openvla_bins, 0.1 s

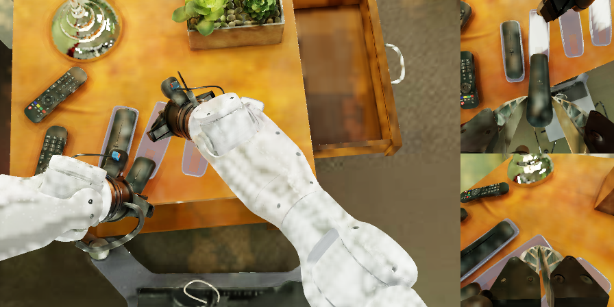R -124 -80 1151, -43 -17 89, 80 -54 28, 2. L -194 85 1045, 7 8 99, 95 30 -9, 42. Camera 1099, 0 -29 -96

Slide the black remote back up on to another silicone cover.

128 128 128 128 128 128 4 129 127 129 128 128 128 0
